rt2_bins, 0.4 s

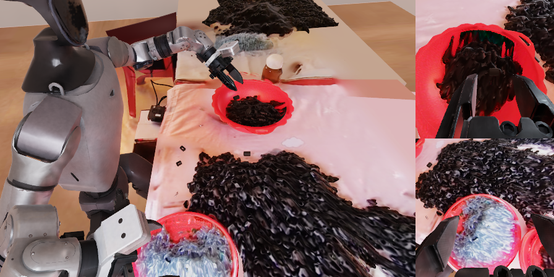R 169 -274 192, 74 30 -60, 37 -93 -1, 81. L 339 240 136, 68 -45 -58, -55 -84 1, 37. Camera 233 -435 616, 2 69 -73, 100 -2 0

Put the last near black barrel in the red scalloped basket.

1 128 128 128 128 128 128 0 128 128 128 128 128 128 136
